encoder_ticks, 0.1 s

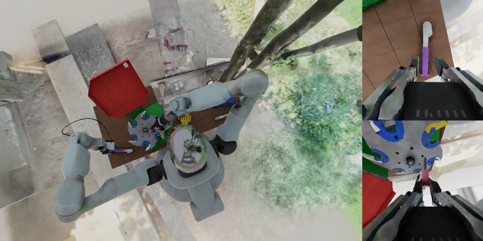R joints -98 -62 88 129 -57 17 14, 225 156 641, -11 73 -68, -99 0 16, 16. L joints 61 38 1 -107 -36 -27 67, 219 448 485, -26 -21 -94, -92 34 18, 36. Camera 51 23 1626, 17 -7 -98, -37 -93 0
938,1348,3050,3517,1402,2240,2203,16,2738,2478,2054,832,1638,1745,2811,36

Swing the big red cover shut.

956,1419,3017,3550,1475,2269,2185,0,2738,2478,2054,832,1638,1745,2811,36
